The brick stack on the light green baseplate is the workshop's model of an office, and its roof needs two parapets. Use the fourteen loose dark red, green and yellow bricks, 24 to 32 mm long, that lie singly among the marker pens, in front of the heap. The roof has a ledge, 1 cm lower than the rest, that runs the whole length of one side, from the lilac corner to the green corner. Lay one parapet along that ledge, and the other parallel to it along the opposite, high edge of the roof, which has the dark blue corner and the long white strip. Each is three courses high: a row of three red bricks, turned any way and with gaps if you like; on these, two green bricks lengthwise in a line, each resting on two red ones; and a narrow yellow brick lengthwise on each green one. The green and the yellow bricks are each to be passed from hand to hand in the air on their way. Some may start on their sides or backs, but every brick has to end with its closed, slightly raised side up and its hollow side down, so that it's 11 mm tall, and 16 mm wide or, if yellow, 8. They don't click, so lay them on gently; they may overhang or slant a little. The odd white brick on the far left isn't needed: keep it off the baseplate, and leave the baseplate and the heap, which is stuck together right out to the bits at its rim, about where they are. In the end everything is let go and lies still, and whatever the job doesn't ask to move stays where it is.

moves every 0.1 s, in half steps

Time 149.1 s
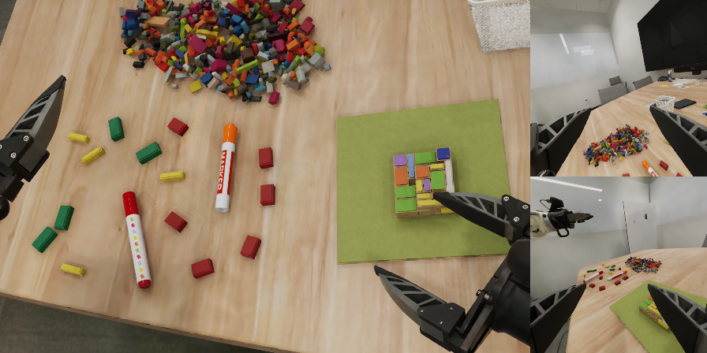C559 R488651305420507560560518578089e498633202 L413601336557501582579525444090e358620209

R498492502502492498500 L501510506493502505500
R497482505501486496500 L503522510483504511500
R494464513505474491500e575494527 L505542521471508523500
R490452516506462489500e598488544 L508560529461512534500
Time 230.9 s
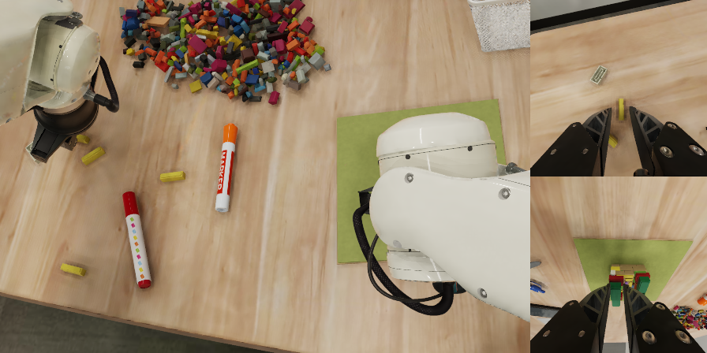C559 R497665322501590543400500503014e554580247 L377676363458589517538500592026e388569294

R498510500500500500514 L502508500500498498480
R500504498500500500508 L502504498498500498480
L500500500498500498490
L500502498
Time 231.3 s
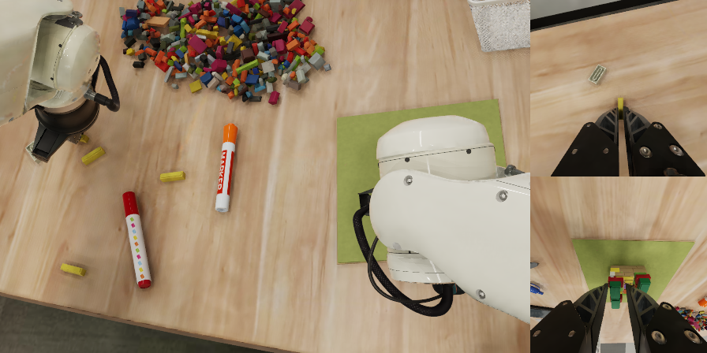C559 R497666322501590543400500503023e554580247 L377677364459589517538500592007e389570294

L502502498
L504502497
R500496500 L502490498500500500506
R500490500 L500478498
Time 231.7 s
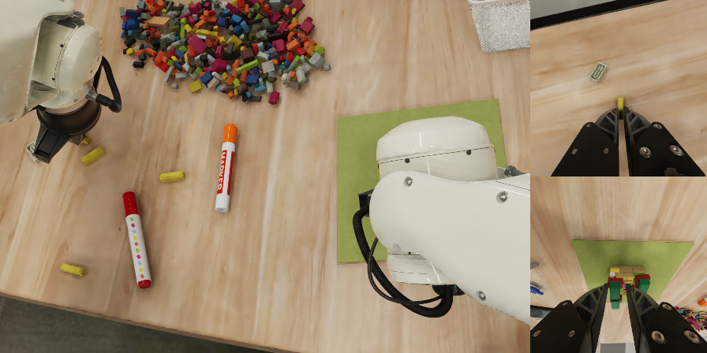C559 R497666322501590543400500503023e554580247 L378676363459590517538500592007e387568294

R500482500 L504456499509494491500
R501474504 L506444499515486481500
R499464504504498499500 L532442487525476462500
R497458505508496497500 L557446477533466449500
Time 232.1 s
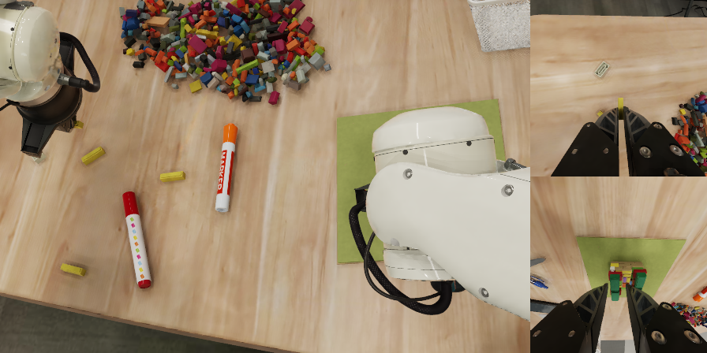C559 R497661322501590544400500502023e555579246 L382666362474593526523480595007e374557290

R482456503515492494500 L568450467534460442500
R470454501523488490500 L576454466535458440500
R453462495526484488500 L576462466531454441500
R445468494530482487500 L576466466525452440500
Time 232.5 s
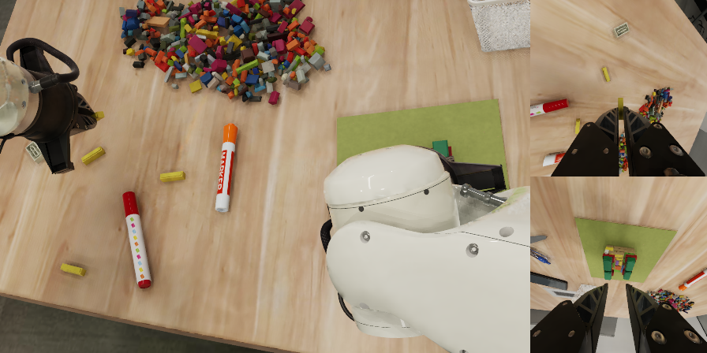C559 R491652322503580560401509494023e554579247 L397657357502589546477456587007e352557278

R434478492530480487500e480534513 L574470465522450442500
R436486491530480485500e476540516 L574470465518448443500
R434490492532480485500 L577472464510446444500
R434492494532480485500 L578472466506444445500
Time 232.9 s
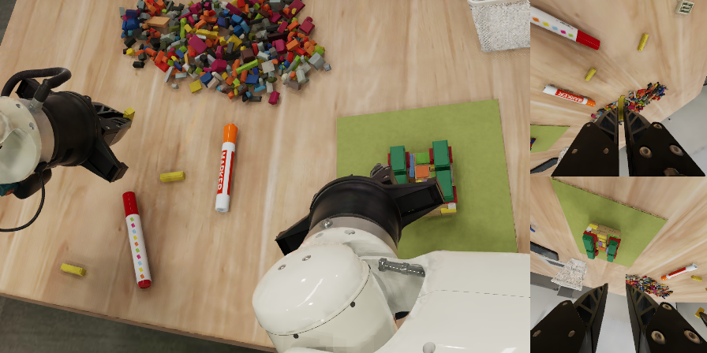C559 R478647322502562578404523484023e549585250 L413650350515579559429467562007e344566271

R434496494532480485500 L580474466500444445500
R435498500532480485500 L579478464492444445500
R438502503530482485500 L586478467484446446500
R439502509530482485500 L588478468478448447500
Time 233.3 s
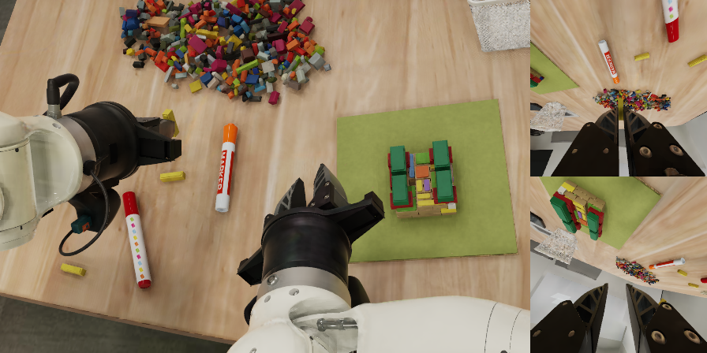C559 R464646323495541591410537478023e541592256 L429646343520577561403506525007e347573273

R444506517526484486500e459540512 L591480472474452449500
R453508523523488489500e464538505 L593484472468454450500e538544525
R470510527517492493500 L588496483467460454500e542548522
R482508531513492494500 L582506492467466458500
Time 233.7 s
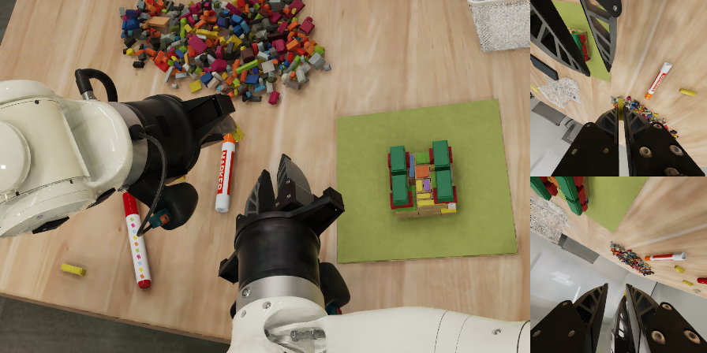C559 R456647327489527596415547477023e535597258 L448644338530581549409541488007e354580278

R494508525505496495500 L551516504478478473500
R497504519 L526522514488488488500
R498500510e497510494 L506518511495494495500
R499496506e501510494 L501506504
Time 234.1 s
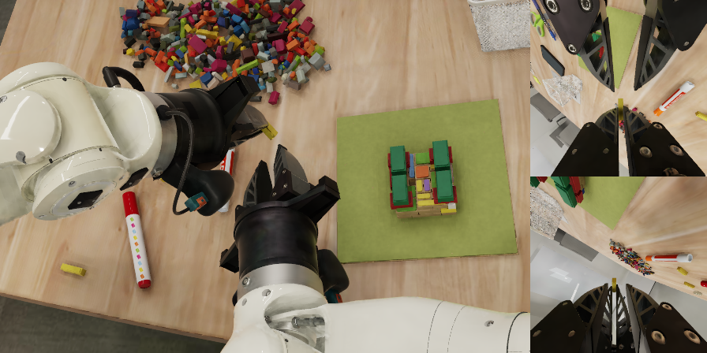C559 R455648330488526596416549477023e533598258 L454647339535582545415548478007e358584279

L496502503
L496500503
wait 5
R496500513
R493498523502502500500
